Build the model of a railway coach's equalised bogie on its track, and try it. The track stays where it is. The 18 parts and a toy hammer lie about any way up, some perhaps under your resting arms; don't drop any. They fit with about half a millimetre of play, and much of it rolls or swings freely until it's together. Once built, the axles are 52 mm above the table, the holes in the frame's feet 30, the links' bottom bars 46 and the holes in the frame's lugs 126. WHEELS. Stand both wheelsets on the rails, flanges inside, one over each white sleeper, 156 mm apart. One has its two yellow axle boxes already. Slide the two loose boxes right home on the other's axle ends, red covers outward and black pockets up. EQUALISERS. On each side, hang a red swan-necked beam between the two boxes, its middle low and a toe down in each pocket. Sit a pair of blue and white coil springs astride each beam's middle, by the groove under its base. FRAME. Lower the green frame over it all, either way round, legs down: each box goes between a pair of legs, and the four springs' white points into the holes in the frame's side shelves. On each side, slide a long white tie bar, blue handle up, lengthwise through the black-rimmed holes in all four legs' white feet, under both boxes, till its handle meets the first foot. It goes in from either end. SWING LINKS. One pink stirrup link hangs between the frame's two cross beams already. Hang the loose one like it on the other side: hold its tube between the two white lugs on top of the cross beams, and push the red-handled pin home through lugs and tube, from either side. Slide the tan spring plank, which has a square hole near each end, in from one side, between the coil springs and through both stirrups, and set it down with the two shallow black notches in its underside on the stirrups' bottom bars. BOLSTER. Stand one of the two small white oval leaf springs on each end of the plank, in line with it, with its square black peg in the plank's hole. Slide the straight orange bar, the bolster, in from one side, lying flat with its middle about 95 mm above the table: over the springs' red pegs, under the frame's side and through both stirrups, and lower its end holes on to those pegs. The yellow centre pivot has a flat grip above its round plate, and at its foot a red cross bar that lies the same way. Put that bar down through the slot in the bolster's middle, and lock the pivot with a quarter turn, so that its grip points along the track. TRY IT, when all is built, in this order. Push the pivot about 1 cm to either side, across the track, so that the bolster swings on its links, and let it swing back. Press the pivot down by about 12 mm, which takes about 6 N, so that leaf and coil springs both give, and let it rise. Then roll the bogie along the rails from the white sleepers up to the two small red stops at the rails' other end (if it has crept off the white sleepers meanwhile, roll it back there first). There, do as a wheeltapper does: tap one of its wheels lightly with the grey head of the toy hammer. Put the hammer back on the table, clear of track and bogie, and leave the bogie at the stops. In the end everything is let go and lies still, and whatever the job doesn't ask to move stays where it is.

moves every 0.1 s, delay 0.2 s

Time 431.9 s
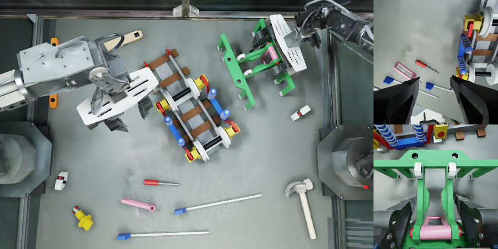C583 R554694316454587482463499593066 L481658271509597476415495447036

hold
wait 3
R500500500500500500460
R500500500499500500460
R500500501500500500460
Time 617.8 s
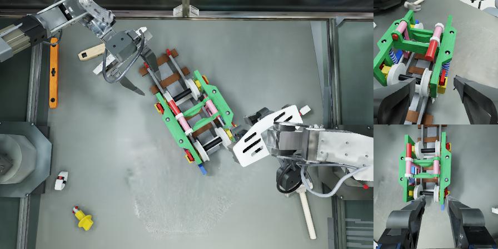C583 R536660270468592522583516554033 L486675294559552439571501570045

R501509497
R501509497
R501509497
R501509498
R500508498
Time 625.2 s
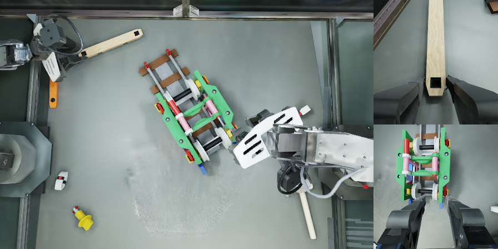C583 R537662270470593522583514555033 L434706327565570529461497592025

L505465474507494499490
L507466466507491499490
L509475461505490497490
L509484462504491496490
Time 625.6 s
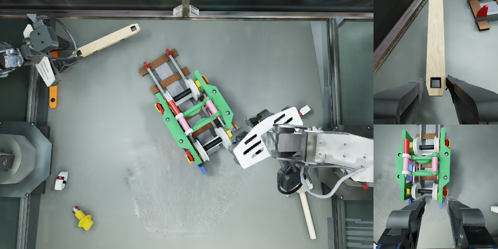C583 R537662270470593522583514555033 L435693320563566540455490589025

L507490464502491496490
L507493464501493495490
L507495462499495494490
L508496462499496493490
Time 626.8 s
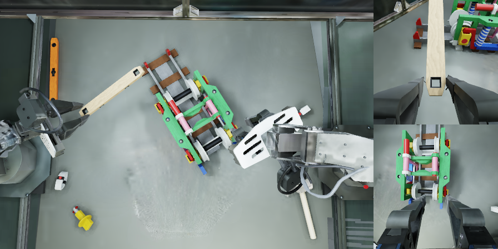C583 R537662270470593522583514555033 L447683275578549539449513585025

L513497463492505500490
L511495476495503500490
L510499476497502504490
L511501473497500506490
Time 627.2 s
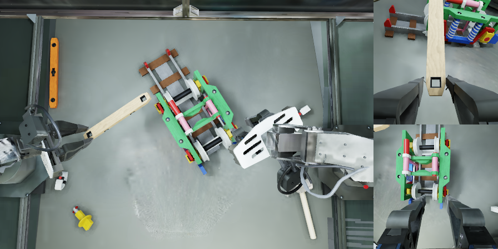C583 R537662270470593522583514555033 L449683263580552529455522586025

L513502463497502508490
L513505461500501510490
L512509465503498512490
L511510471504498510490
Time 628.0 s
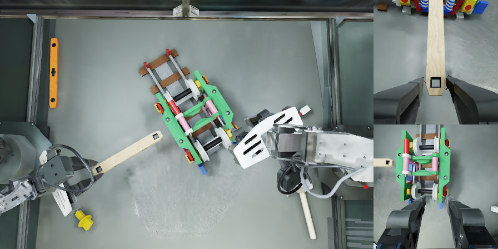C583 R537662270470593522583514555033 L454690244566568530449511586025

L507507498504499503490
L508506501505499503490
L509506502505499503490
L508505503504499502490
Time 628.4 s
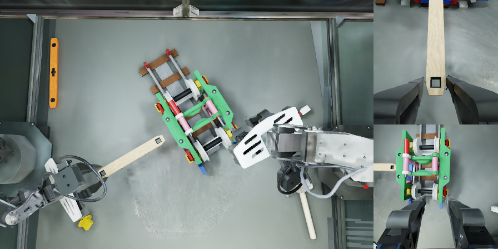C583 R537662270470593522583514555033 L455694242562571534448504585025

L509503505504499501490
L511500505503500500490
L511499506
L509499505
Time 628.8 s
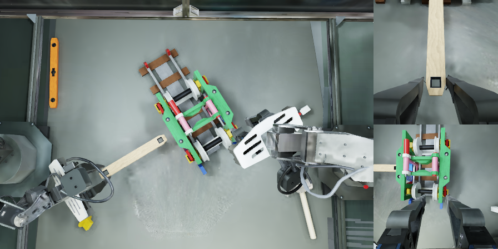C583 R537662270470593522583514555033 L457696243560572536448501585025

L507499503
L506498502
L505498501
L505498502
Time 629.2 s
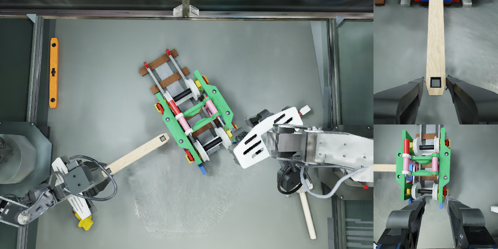C583 R537662270470593522583514555033 L458696243560571536448501585025

L504499502
L502499502
hold
hold
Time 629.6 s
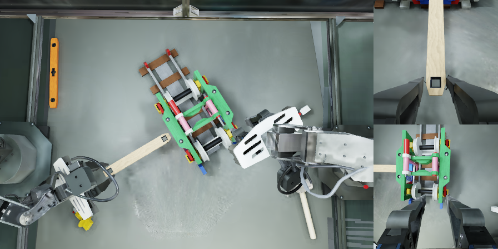C583 R537662270470593522583514555033 L459695244560571537448500585025

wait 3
L502500501
L505500501
L509499503
L511500505
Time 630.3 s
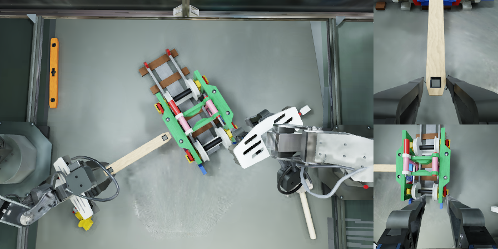C583 R537662270470593522583514555033 L460695244560570538448499585025

L514499507
L515500507
L514500507
L512499506
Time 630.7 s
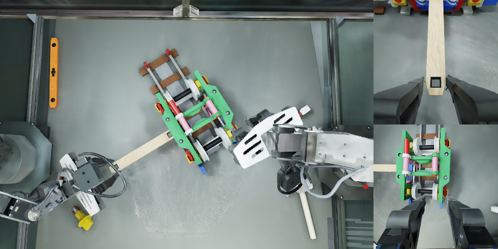C583 R537662270470593522583514555033 L464695247560571538447499585025

L508499503
L504500500
L502499498
L501499498
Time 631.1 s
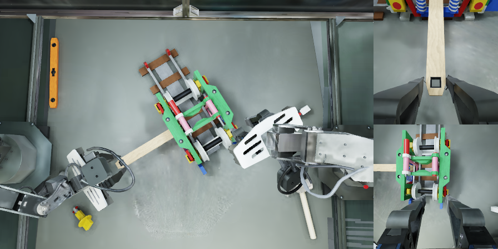C583 R537662270470593522583514555033 L467695249560571538447499585025

L501499498
L500500498
L506499502
L512499506
L516500510
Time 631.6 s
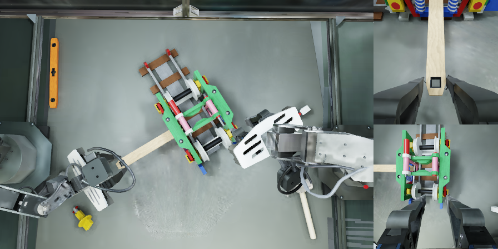C583 R537662270470593522583514555033 L468695249560571537448500585025

L518499512
L518499512
L518499511
L518499511
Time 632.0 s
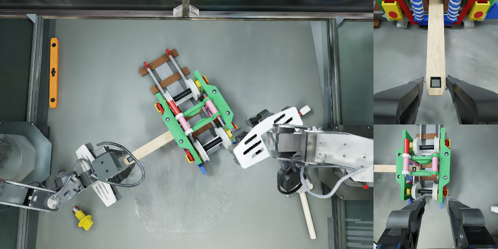C583 R537662270470593522583514555033 L473695252560571537448500585025

L519499511
L519499511
L518500511
L518499511
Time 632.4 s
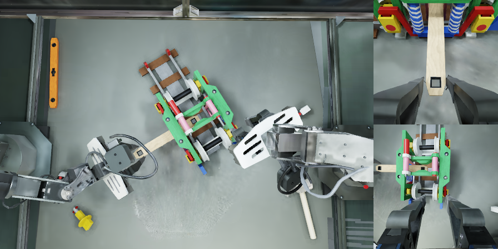C583 R537662270470593522583514555033 L480695257560571537448499585025

L519499511
L519498512
L519498511
L519498512
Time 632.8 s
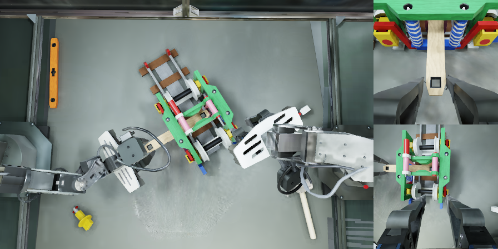C583 R537662270470593522583514555033 L486695260560571537448499585025

L518499511
L512499507
L511498505
L510498506
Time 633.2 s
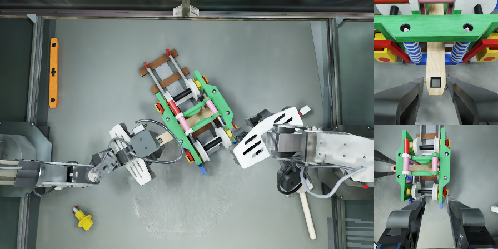C583 R537662270470593522583514555033 L492696264560571537448499585025

L510498506
L509497505
L508496504
L508497503
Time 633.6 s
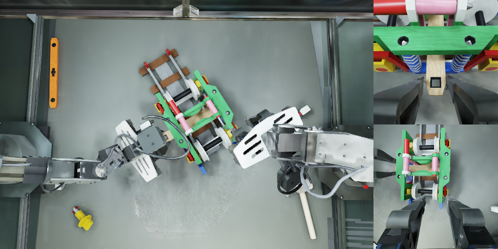C583 R537662270470593522583514555033 L495696266560571537448499585025

L508498504
L508497504
L505497502
L503497501
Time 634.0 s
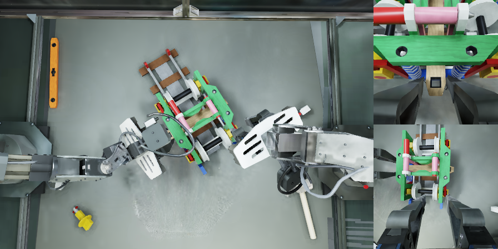C583 R537662270470593522583514555033 L497696267560571537448499585025

L501497500
L501497500
L501497500
L502497500
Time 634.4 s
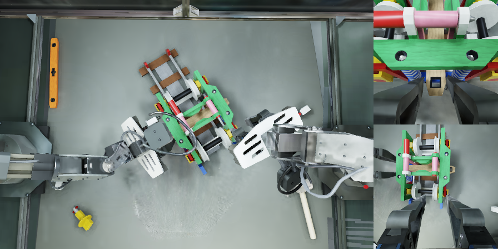C583 R537662270470593522583514555033 L498696268560571537448499585025

L501497500
L501498500
L501498500
hold
L500498500
L500498500
hold
L500501500
L500504500
L499506500
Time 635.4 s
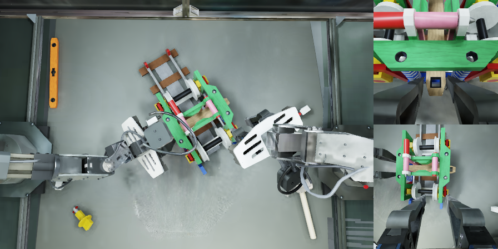C583 R537662270470593522583514555033 L498695268560571537448500585025

L498509500
L497511500
L496510499
L496510498
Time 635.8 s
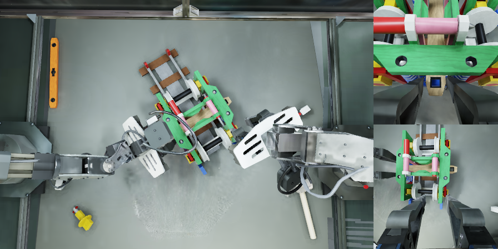C583 R537662270470593522583514555033 L499695268561570537448501585025

L495508498
L495509498
L495509498
L496507500
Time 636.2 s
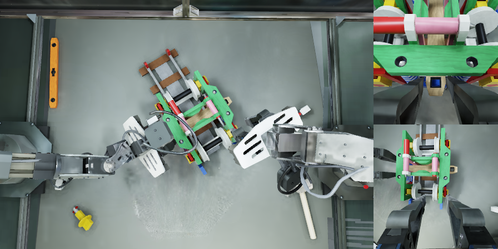C583 R537662270470593522583514555033 L499696268561570537448500585025

L497505500
L498503499
hold
hold
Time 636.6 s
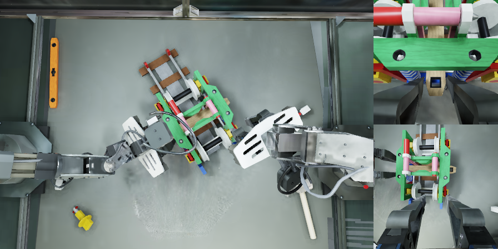C583 R537662270470593522583514555033 L498697268560571537448500585025

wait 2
R503502502499502500500 L501499501501499500514
R506503504498504500500 L500499500501500500509
R511506505496508500500 L501499500500500500506
R516509507493512500500
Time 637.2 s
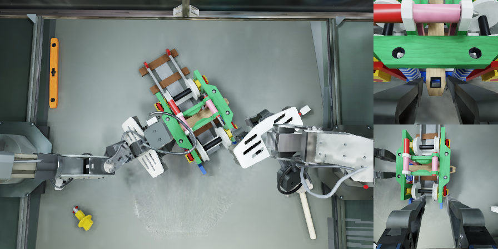C583 R537663270471593521584514552033 L498698268560571538447499585034

R521511507491515500500 L500492497
R524513507490517500500 L500483494501501498500
R526514507489519501500 L501469493500501497500
R526515507489519501500 L501459493500501496500
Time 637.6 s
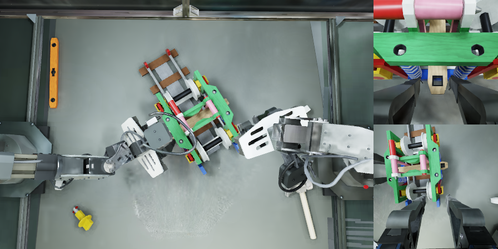C583 R543666272474595517591518538033 L497697267559571538447499585033

R525515507489518500500 L500453495499500496500
R523514506490517500500 L498452495499499496500
R519511504492513500500 L499459496499499497500
R520512504491514500500 L500459497
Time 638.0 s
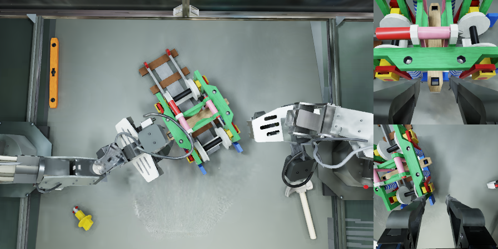C583 R553671275476597510597522513033 L495683266560570538448499585033

R523514505489517500500 L501456498
R517511504492513500500 L502465498
R517511504492514500500 L501473499499500499500
R520513503490516500500 L500476501
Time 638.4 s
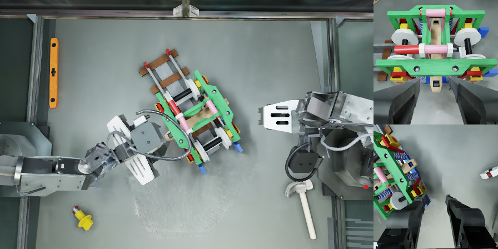C583 R559675277477597505597523495033 L494673265560571538448499585033

R525516506489519500500 L502476501
R527516506488519500500 L503478500
R526517505488519500500 L504483500
R526517505487520499500 L504488501
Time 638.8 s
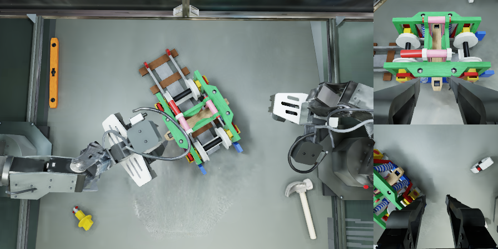C583 R566679279477597499595522476033 L493668265559572537448498585033

R526517505487519499500 L504490501
R526519504486519499500 L504490501
R526518504487520500500 L504491501
R524517503487518500500 L504491501
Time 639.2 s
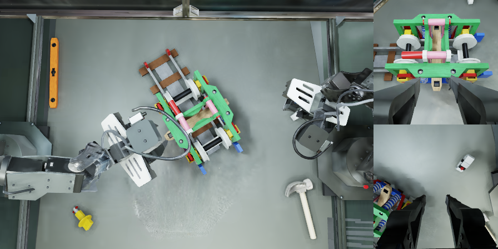C583 R577685283476597490585516449033 L493667265559572537448498585033

R516512501491512500500 L503493501
R513511500492511500500 L501496501
R512511499492510500500 L501498501
R513510500492510500500
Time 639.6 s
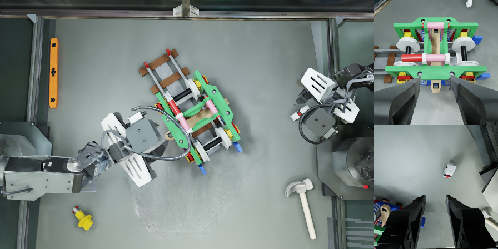C583 R583689284474595485575511435033 L494666265560571537448499585033

R510508499494507500500
R507507498494506500500
R505507497495505500500
R506507497495505500500
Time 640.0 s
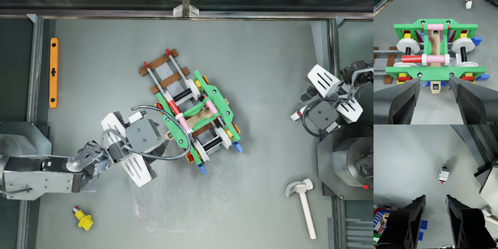C583 R586690285473595483570508429033 L494665265560571537448499585033

R505506498496505500500
R504506498496504500500
R504505497496504500500
R504506497496504501500
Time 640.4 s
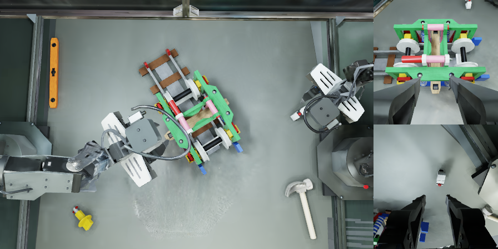C583 R588692286472594482566505425033 L494665265560571537448499585033

R504505498496503501500
R503504498497502500500
R501503497
R500503496
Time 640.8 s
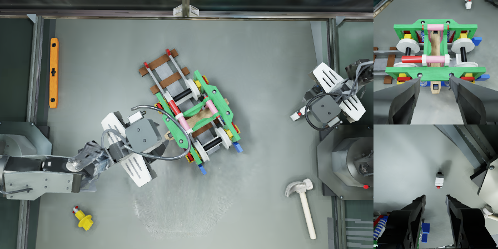C583 R589693286471594481564504423033 L494665265560571537448499585033

R500502496
R500503496
R500502497
R500501498
hold
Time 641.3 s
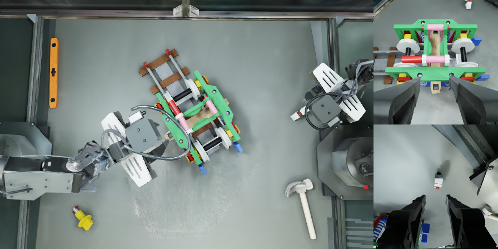C583 R589693286471594480564503423033 L494665265560571537448499585033

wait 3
R502505500498502500500
R504510501498504500500
R505515502498505500500
R504516502498504501500
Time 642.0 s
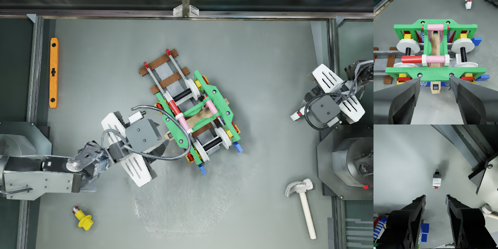C583 R590695285471593478561501421033 L494665265560570537448499585033

R503515501498503501500
R501513501
R500510500
R500508500
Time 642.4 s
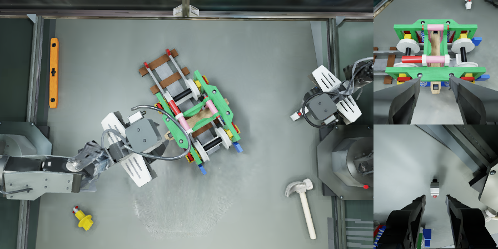C583 R590700285469592477558499419033 L494665265560570537448499585033

R499507500
R499507499
R499506499
R499506499
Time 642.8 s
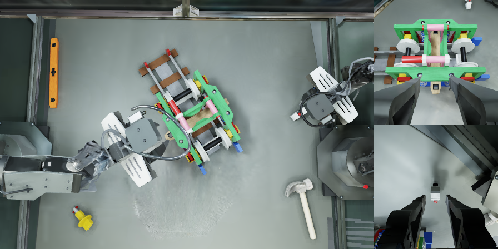C583 R590703286469592478557499418033 L494665265560570537448499585033

R499505499
R499503500
hold
hold
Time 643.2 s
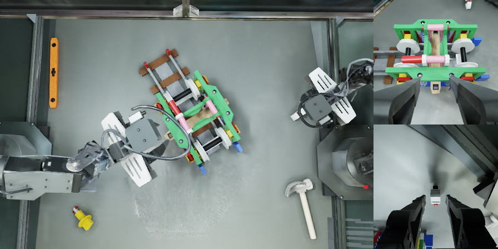C583 R590704286469592478557499418033 L494665265560570537448499585033

hold
hold
hold
hold
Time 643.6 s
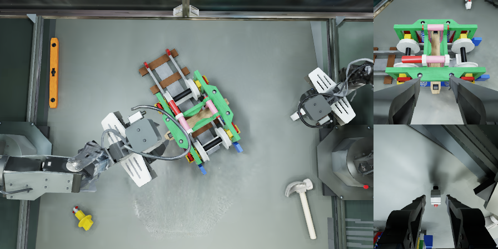C583 R590704285469592478558500418033 L494665265560570537448499585033

hold
R500500500500500499466
R500500500500500500466
R500500499500501500481
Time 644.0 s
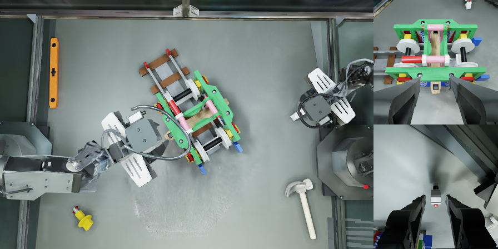C583 R590705285469592478558500419019 L494665265560570537448499585033

R501500500500501500485
R501500500500501500485
R500499500500501500485
hold
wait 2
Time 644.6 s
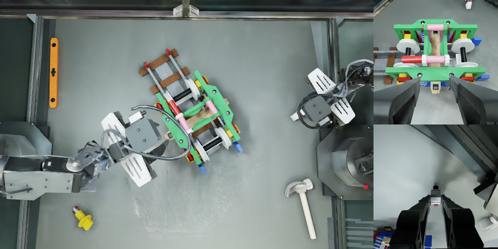C583 R590705285469592478558500419015 L494665265560570537448499585033

hold
R498491504501500501490
R495482508502500501490
R485479509499500505490
R476478510496500508490
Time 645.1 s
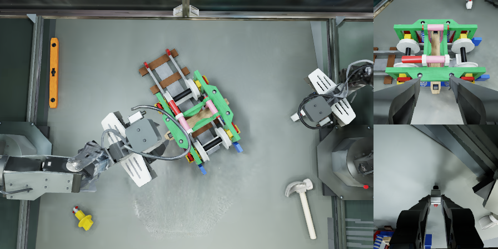C583 R589701285468592477557500418015 L494665265560570537448499585033

R467482511493501512490
R460485513492501513490
R466488511494500512490
R464489511494501512490
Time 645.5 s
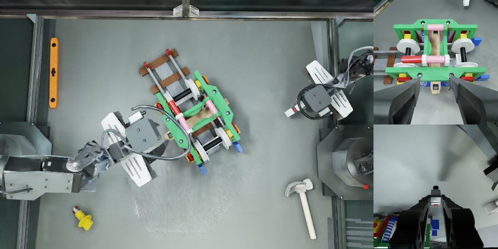C583 R579696288456585470556500417015 L494665265560570537448499585033

R461489513493501514490
R463490512493501513490
R462490512493501513490
R459489512493501514490
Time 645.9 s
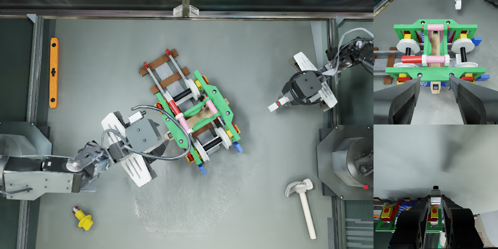C583 R568694291446576465554500416015 L494665265560570537448499585033

R462489512493501513490
R464490511494501513490
R467491509495501511490
R470491508495501510490
